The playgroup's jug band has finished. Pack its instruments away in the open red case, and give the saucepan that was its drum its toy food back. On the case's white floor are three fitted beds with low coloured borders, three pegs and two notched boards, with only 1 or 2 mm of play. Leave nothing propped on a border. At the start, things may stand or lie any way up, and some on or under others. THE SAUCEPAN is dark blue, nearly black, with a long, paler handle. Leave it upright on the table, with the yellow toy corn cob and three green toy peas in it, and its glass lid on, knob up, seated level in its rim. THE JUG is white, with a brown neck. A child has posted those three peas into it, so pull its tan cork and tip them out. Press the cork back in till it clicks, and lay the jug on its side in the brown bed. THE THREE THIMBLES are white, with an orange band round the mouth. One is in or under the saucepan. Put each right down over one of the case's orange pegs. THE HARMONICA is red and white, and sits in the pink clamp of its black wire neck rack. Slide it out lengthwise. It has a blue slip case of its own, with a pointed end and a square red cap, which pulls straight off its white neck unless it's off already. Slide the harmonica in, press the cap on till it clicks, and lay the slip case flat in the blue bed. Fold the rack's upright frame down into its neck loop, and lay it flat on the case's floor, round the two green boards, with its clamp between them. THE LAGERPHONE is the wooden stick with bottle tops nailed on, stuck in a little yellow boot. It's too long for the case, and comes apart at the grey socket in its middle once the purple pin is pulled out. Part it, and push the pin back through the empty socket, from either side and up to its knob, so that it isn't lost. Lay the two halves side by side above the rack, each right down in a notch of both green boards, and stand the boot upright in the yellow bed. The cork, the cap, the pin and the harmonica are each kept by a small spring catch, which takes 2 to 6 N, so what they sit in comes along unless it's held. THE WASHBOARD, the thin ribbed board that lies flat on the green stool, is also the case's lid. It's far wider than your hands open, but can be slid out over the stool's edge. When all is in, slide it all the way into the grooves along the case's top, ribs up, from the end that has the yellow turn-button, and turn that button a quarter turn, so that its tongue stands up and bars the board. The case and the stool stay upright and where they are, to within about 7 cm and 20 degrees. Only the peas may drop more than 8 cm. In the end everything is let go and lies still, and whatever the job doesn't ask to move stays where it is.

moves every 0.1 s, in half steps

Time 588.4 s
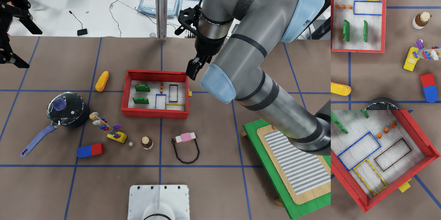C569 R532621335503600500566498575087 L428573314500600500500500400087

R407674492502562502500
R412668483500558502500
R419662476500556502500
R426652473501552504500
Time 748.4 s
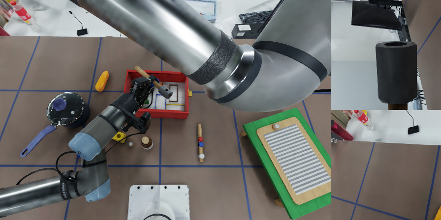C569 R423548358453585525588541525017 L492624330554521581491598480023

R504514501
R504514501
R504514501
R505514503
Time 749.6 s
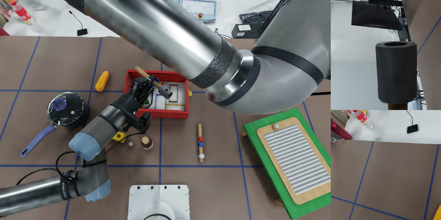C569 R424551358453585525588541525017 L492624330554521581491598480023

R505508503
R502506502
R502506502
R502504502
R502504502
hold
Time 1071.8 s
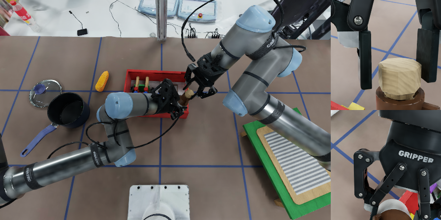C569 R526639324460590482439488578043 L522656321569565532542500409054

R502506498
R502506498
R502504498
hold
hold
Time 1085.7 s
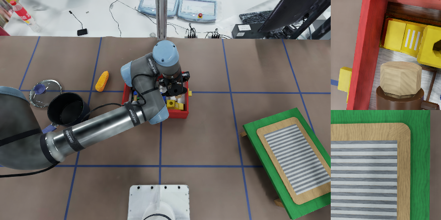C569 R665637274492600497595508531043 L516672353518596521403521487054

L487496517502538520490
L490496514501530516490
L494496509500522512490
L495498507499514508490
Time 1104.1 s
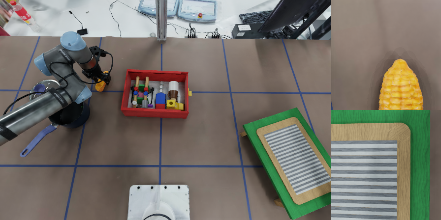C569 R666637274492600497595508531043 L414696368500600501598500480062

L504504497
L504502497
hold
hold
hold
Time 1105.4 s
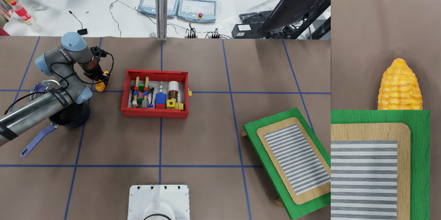C569 R666637274492600497595508531043 L414697367500600501598500481035

L498486500500500500465
L498474500
L498462500
L498454502
L498450502
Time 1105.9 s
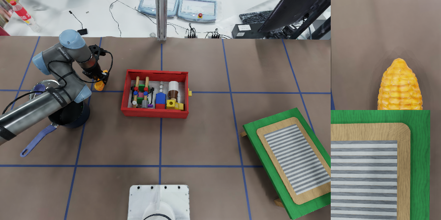C569 R666637274492600497595508531043 L414694367500600501598500481035

L498460502
L498472502
L500484502
L500490502
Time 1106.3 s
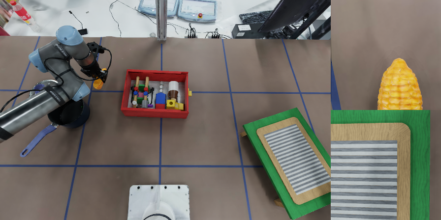C569 R666637274492600497595508531043 L414689367500600501598500481035

L500496502
hold
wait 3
L485492497500496500490
L447464485500484500490
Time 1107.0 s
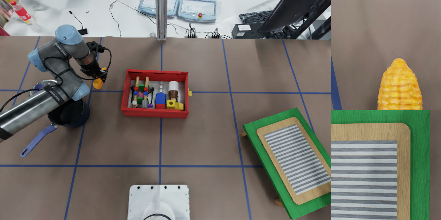C569 R666637274492600497595508531043 L413688367500600501598500481035

L399424467498468500490
L360390446496454501490
L348374432496448501490
L366386434496452501490
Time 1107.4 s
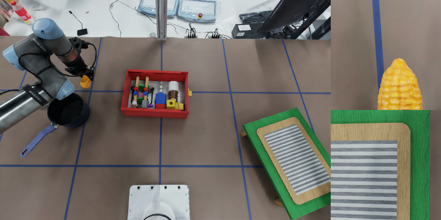C569 R666637274492600497595508531043 L401680363500600500600500494035

L406416450498466500490
L443446465498478500490
L470470481500488500490
L486486490500494500490
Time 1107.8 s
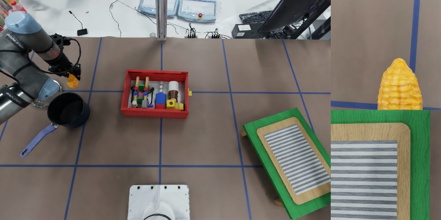C569 R666637274492600497595508531043 L390670358500600499600500508035

L495492495
L497496496
hold
hold
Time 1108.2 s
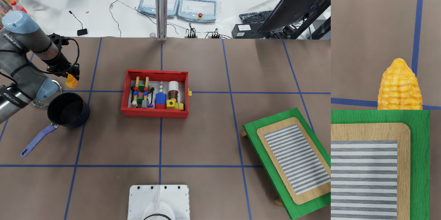C569 R666637274492600497595508531043 L390669357500600499600500509035

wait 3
L499500484
L489496441500496500490
L481484382500492500490
L472470322498488500490
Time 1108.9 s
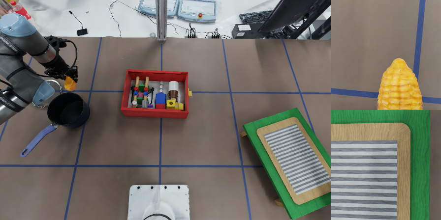C569 R666637274492600497595508531043 L389668353500600500599500510035

L467452282498484500490
L469440278498484500490
L475442312498488500490
L482456367500492500490
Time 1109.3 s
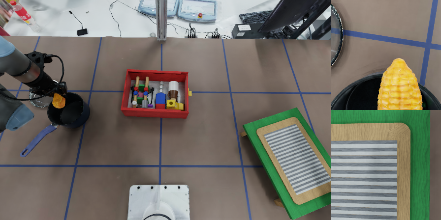C569 R666637274492600497595508531043 L384662326500600499599500517035

L490472419
L494486456
L498494478
L500498490
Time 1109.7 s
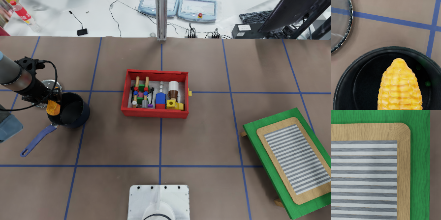C569 R666637274492600497595508531043 L383659319500600499598500518035

L501500496
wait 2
L501502504
L501502504
L501502504
hold
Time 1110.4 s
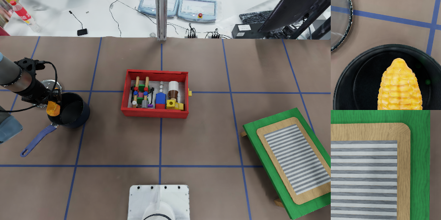C569 R666637274492600497595508531043 L384659318500600499598500518035

hold
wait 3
L500510500
L500522500
L500534500
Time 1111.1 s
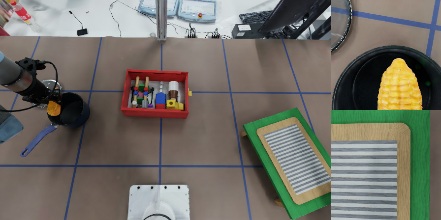C569 R666637274492600497595508531043 L384660319500600499598500518035

L500544498
L500544498
L497546496
L497546496
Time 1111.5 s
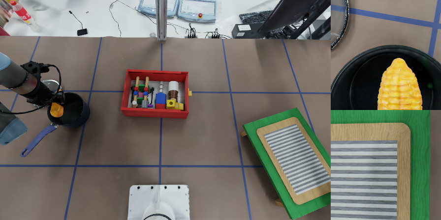C569 R666637274492600497595508531043 L384665319500600499598500518035

L497548496
L498544498
L500542498
L500540498
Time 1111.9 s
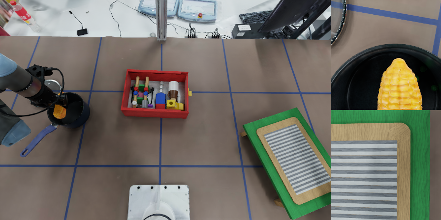C569 R666637274492600497595508531043 L384670319500600499598500518035

L500538498
L500534498
L500532498
L500530498
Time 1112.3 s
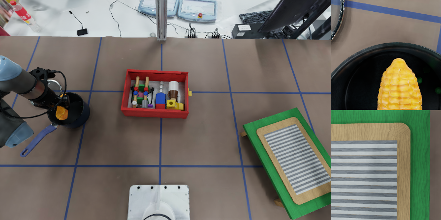C569 R666637274492600497595508531043 L383675319500600499598500518035

L502530498
L502530498
L502528498
L502528498
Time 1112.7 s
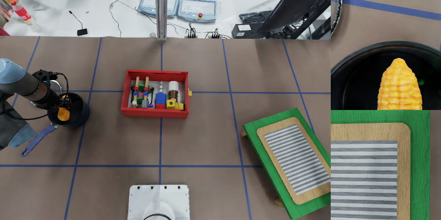C569 R666637274492600497595508531043 L383678319500600499598500518035

L500528500
L500528500
L500530500
L502530498
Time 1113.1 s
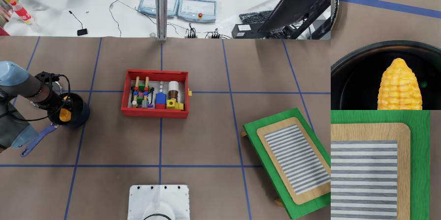C569 R666637274492600497595508531043 L383681319500600499598500518035

L502530498
L502528498
L502528498
L500528498
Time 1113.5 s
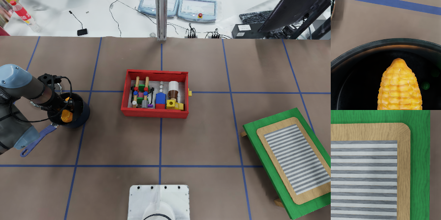C569 R666637274492600497595508531043 L383684319500600499598500518035

L500522498
L500520500
L502520500
L502518500
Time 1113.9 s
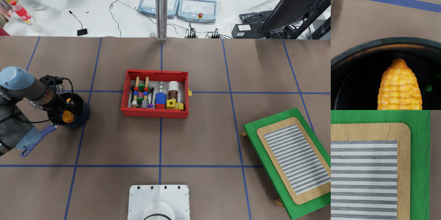C569 R666637274492600497595508531043 L383687319500600499598500518035

L502518498
L502518498
L500516498
L500516498
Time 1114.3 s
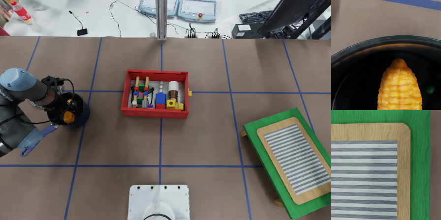C569 R666637274492600497595508531043 L383689319500600499598500518035

L500514498
L502512498
L502512498
L502510500
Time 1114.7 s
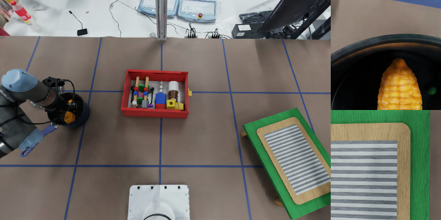C569 R666637274492600497595508531043 L383690319500600499598500518035

L502510500
L500510500
L500510498
L500510498
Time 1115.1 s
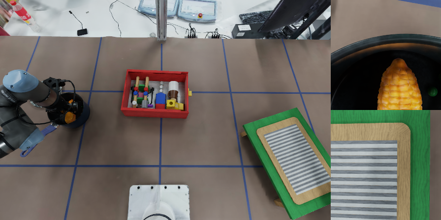C569 R666637274492600497595508531043 L383691319500600499598500518035

L502510498
L502510498
L502510498
L502510498
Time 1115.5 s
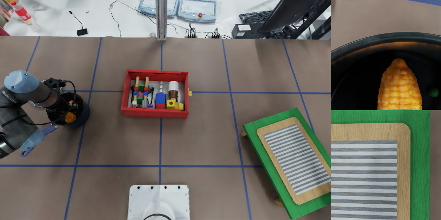C569 R666637274492600497595508531043 L383692319500600499598500518035

L500508500
L500506500
L500504500
hold
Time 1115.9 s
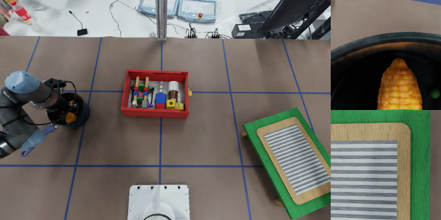C569 R666637274492600497595508531043 L383693319500600499598500518035

hold
hold
L502502498500500500514
L502500498500500500511
L502500498500500500511
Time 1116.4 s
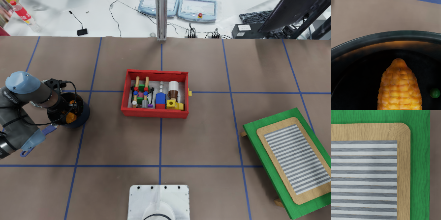C569 R666637274492600497595508531043 L384693319500600499598500518035

L500498500500500500511
L500486500500500500511
L500474500
L500462500
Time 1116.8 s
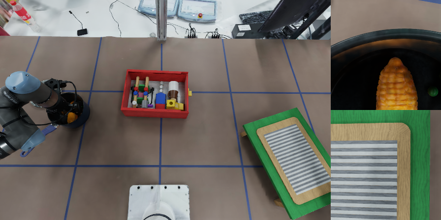C569 R666637274492600497595508531043 L384692318500600499598500518045

L498454500
L496450503
L496450503
L496460503
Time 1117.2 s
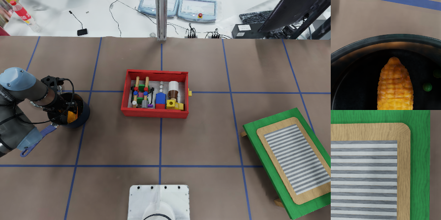C569 R666637274492600497595508531043 L384688318500600499598500518045

L498458500
L498458500
L498454500
L498450500
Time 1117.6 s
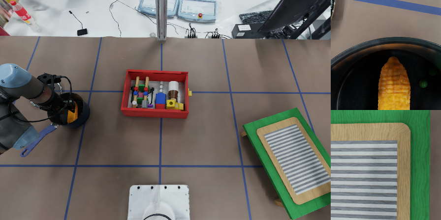C569 R666637274492600497595508531043 L384682318500600499598500518045

L496450501
L496448503
L496458503
L498468502
